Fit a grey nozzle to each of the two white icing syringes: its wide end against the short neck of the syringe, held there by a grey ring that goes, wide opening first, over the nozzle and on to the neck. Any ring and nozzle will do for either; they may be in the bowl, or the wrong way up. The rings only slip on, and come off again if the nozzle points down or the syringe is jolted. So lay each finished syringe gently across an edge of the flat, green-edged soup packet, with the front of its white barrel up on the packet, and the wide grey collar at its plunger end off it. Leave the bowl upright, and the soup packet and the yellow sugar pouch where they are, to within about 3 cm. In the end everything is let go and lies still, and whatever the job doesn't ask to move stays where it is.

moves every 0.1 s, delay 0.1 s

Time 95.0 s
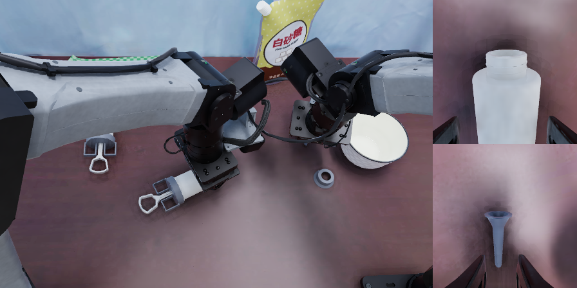C561 R550642332510593535598496481025 L499641312505600503548500412064

R499487512516503500500 L499514497
R498487517512504501500 L498511497
R499490513508503501500 L498511496
R500491510506503500500 L497511496
R500492508505502500500 L497511496
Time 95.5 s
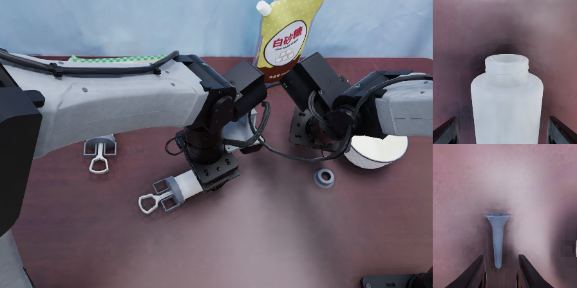C561 R550640333511589544598497480025 L499642312505600503548500412064

R500493507505502500500 L497509496
R499494505504501501500 L499505498
R498495504
R499497502
hold
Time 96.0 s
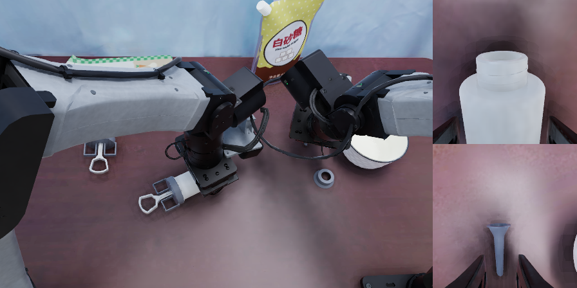C561 R550639335512587548598499478025 L499644311504600502548500412064

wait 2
R500506502
R500511503
R500515504
R501516502
R503519500496499497500
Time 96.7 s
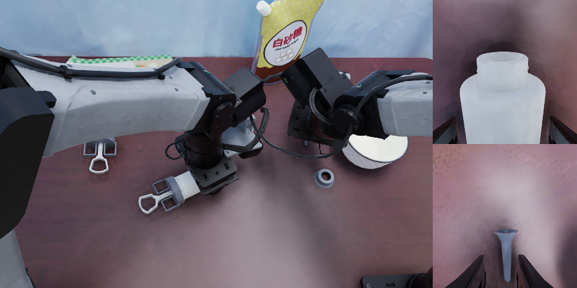C561 R549639337510586550598501478025 L499644311504600502548500412064

R504519499496500497500
R505520500496500497500
R505518501497500498500
R505518501497500498500
R505518500497499498500
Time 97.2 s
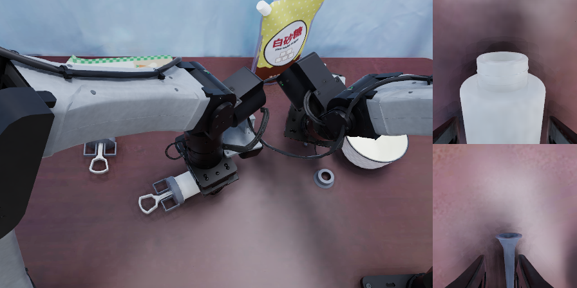C561 R548642338511586550597501477025 L499644311504600502548500412064

R505517498496499498500
R506515496496499497500
R505513496496499498500
R505513496496499498500
R505513495496499498500
R505513495496499497500
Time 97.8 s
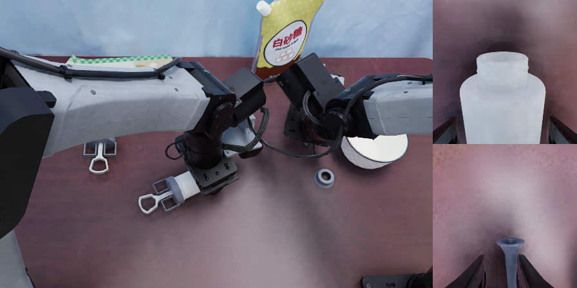C561 R549644338511586549597500477025 L499644311504600502548500412064

R504512495496499498500
R502507497497499499500
R501503498
hold
hold
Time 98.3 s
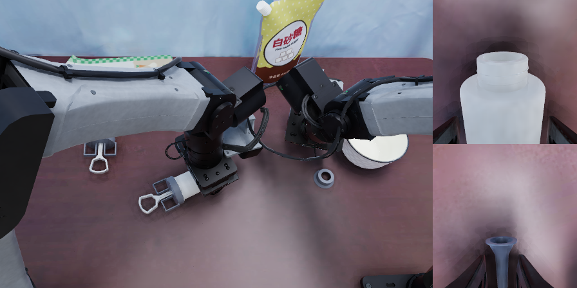C561 R550646337513587547598498478025 L499644311504600502548500412064

hold
hold
hold
hold
R500500500500500500480 L500500500501500500467
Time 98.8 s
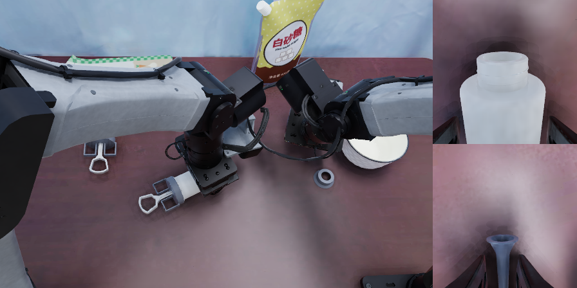C561 R550646337512588547598498478025 L499644311504600502548500412064

R500500500500500500480 L500500500501500500467
R500500500500500500491 L500500500500500500482
L500500500500500500489
L500500500500500500489
L500500500500500500489
R498486502498502503500 L500489500
R496473503496503505500 L501477501
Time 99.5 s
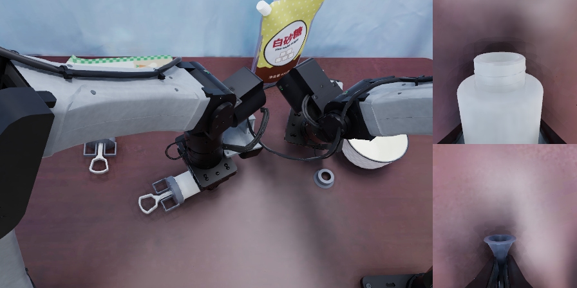C561 R550646337512588545598498478008 L498644311503600501548499412044

R491467506493506511500 L503467502503499496490
R487465508491509517500 L504459502505498492490
R487471505489511520500 L504460501508498489490
R487477501486511521500 L504463501509497486490
R486480498485511521500 L503473500509497486490
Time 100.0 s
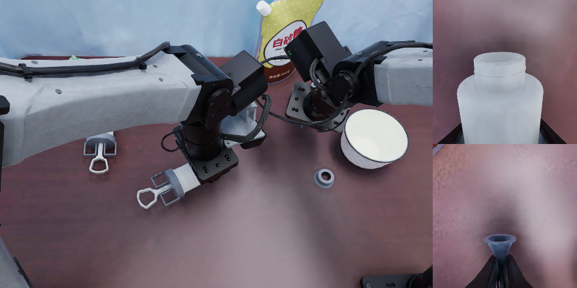C561 R547636342500593537594512468008 L499633311510599507550501413044

R485481498484511521500 L504481500509497485490
R484482498483511521500 L507484502509497484490
R485483498483512521500 L510483504510497482490
R485481497483512521500 L512481505511497480490
R484479497483512522500 L513480506511497480490
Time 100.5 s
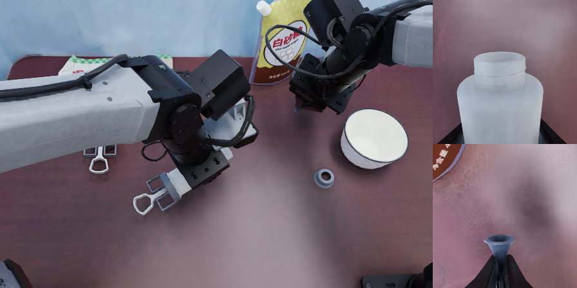C561 R542628344478595522581530450008 L498630309523596517553502415044

R484477497483512522500 L513480507511497479490
R483476497482512522500 L514479508512497479490
R483475496482512522500 L514480509512497479490
R482474496482511522500 L516478511512498479490
R482473494482511522500 L518477514512498478490
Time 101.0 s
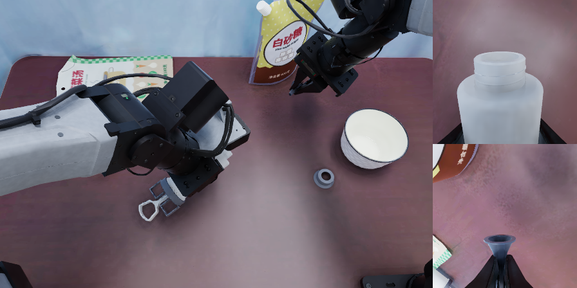C561 R538620346459590513566539435008 L498629308536590526556501417044

R482471494481511522500 L520476515512498478490
R482470494481511522500 L520475517513498478490
R481468495481511522500 L521473519513498477490
R481468494480510522500 L522471521514498477490
R481467493480510522500 L523469523514499477490
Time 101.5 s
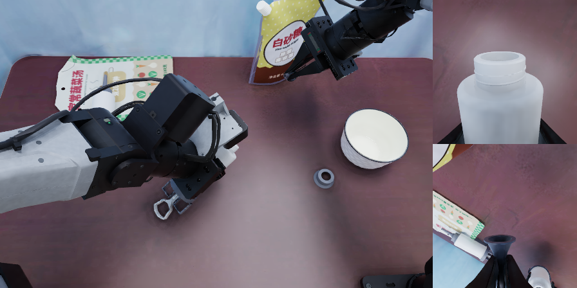C561 R533611347439579504546539420008 L502628310550580534558499418044

R482466493479509522500 L524466524514499476490
R482465493478509522500 L524465525514499476490
R482464493478508522500 L524465526515499476490
R483463492477507522500 L524465526515500477490
R484462492476506522500 L524466527514500478490
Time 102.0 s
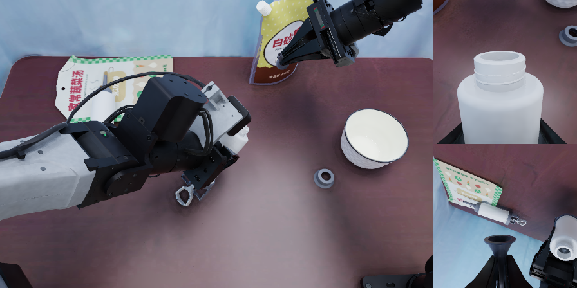C561 R527601346422563497528530409008 L508623316563564543559496419044

R486461493476505522500 L523467528514500478490
R487460493476504522500 L522466528515500478490
R489460493475504521500 L522466528515501478490
R491467493477503520500 L521464528516501478490
R493475494478502518500 L521462529516501478490
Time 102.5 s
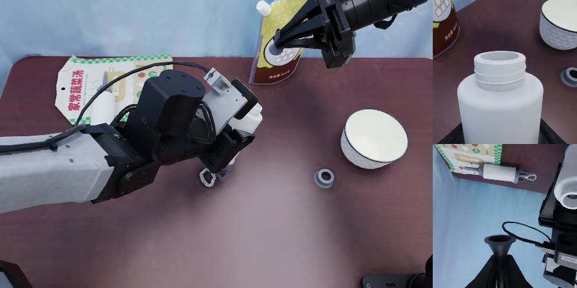C561 R523589344409541489516510402008 L516619325573547550559494419044

R495483495484501513500 L520461529517502478490
R496490496489500509500 L520460530518502478490
R497494497492499506500 L520458530519502477490
R498495497494499505500 L519458530519502478490
R498495498495499504500 L513461522516502482490
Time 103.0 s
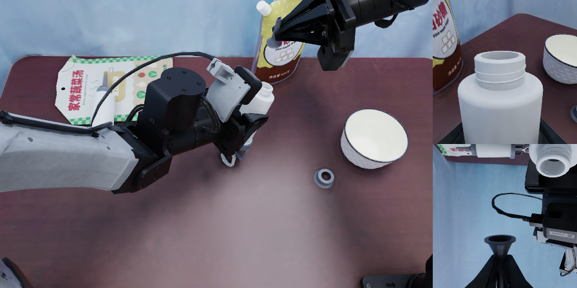C561 R523587344407534487515503401008 L522617334579530553557493418044

R498495497496499504500 L510463520516502483490
R499495498496500503500 L508464518516502483490
R499496498497500502500 L508465518516501484490
R500498499 L506466517516501485490
L504467514516501485490
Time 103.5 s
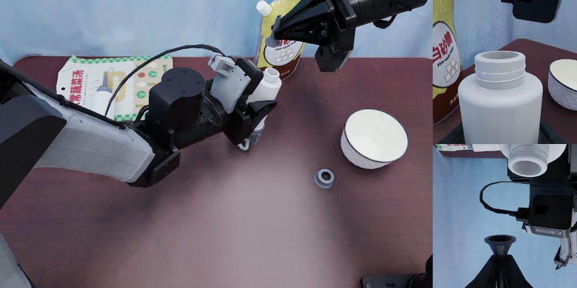C561 R522586344406530485515500401008 L525616339582517555556494418044

L503468514516502485490
L502468512514501487490
L501469511515502486490
L500471511516502486490
L499472511516502486490
